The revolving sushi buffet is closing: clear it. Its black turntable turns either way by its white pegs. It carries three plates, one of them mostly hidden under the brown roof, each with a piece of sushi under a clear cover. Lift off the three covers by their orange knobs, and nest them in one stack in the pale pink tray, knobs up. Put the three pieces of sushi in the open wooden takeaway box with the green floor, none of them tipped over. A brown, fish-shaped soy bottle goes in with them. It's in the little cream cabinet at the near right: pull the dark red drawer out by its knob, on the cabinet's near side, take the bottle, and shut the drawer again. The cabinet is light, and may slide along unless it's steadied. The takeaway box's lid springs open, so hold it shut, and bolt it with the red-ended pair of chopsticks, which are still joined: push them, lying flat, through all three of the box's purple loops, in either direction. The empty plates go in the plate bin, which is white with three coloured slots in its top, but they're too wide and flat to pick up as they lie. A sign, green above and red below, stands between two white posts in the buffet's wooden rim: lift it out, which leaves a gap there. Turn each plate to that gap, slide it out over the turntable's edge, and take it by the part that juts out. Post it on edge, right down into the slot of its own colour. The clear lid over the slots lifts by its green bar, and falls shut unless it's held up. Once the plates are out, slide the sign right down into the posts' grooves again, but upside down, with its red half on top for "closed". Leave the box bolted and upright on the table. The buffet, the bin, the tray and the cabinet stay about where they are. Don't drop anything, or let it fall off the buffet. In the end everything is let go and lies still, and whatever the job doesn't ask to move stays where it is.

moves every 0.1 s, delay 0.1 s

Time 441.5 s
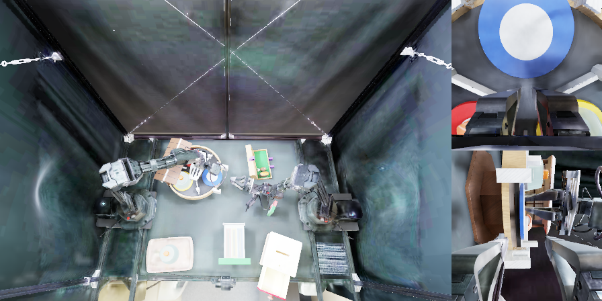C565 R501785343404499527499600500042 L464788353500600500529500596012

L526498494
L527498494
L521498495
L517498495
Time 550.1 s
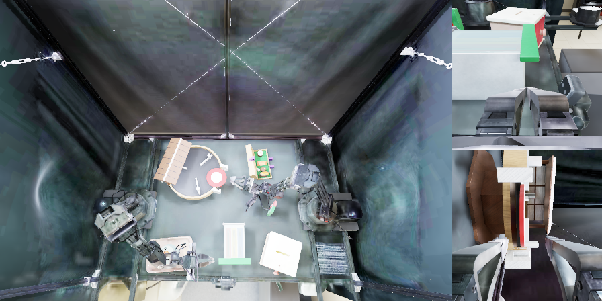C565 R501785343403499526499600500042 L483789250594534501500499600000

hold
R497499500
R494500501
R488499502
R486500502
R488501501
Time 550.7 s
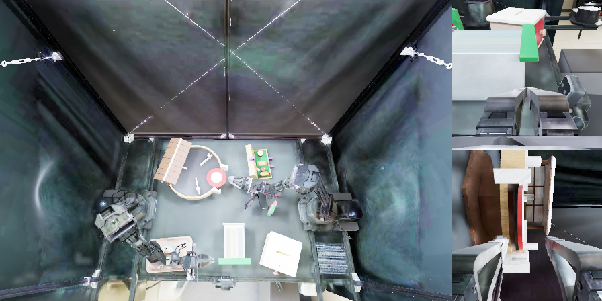C565 R497785344403499526499600500042 L483789250594534501500499600000

R490502502
R491502502
R490501502
R491500502
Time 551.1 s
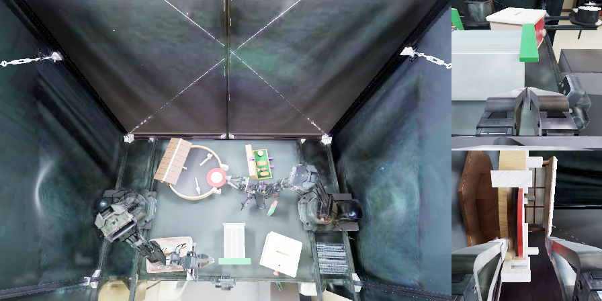C565 R494785344403499526499600500042 L483789250594534501500499600000

R493500501
R494501502
R493501501
R494501501
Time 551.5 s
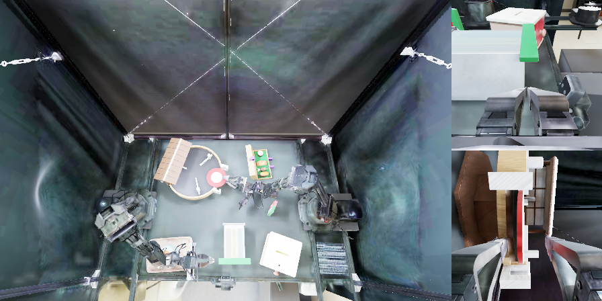C565 R492785345403499526499600500042 L483789250594534501500499600000

R497501501
hold
hold
hold
R500500501500500499460
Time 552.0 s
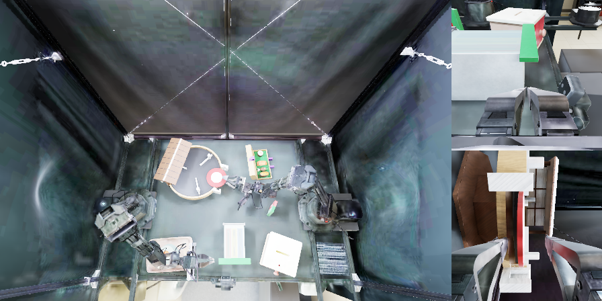C565 R491785345403499526499600500042 L483789250594534501500499600000

R500500501500500499460
R500498501500500500472
R500495501500500501492
R500495501
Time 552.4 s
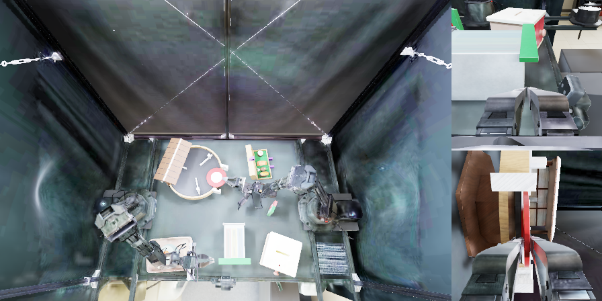C565 R491786345403500526500600500005 L483789250594534501500499600000

R500495500
R500495500
R500495500
R500490500 L501500500
R500485500 L503499500
R503475497 L509499500
R507468495501500500496 L515501500
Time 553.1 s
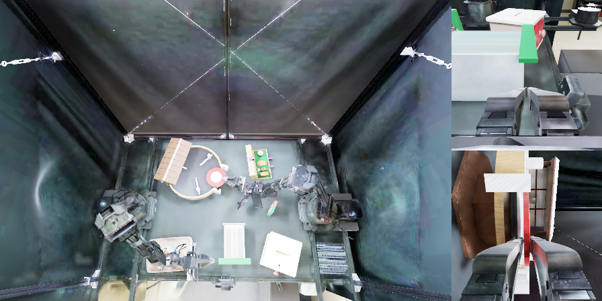C565 R491781345403500526500600500005 L485789249594534500500500600000

R516470488499499497496 L522497502
R522473482498498494496 L526494502501499499500
R527480476496496489496 L521481503501499497500
R530485472495496486496 L515470502500500496500
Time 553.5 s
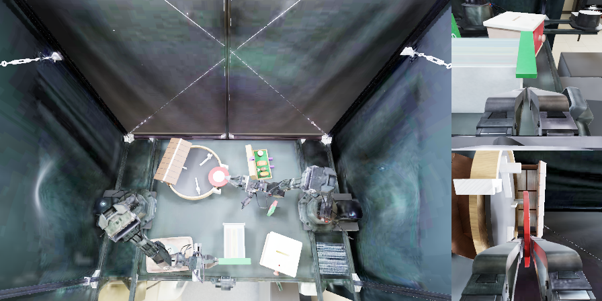C565 R497773340403506524506600498005 L491787249595533501499499600000

R530490474496496485496 L508460503500500495500
R528493476496497485496 L505453506499500494500
R524496481497498486496 L503455507499499494500
R524495480497498486496 L503457512499499493500
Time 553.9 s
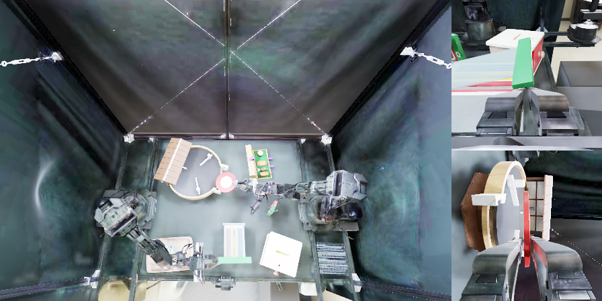C565 R507768331405525519524597493005 L493772250596526500500499600000

R527496478497497484496 L501457516499499493500
R522498482497498487496 L501467516500499495500
R524498481498498485496 L501470520500499495500
R527496478498497483496 L500470524501500495500
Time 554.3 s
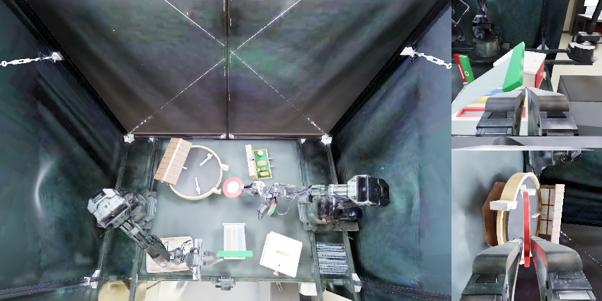C565 R515766325410541516540591491005 L493760254598520500500501600000

R531494474499496481496 L500468530501500494500
R530490474499496481496 L499469533501500494500
R529489474500497481496 L499473534501499494500
R529488474501496481496 L499476535501499494500
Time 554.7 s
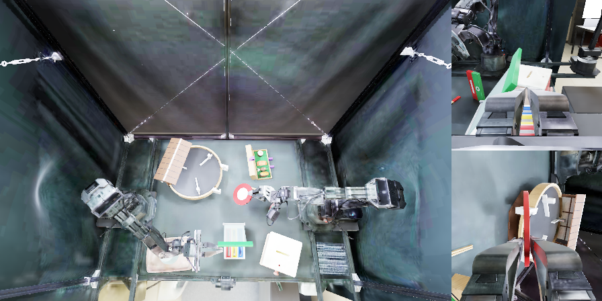C565 R526762315421561511560580491005 L493749264599512500500500600000

R526489472502495481496 L499483529501500495500
R523490471502494482496 L499489524501500497500
R516492466502493482496 L499496515
R511494464503492482496 L499500508
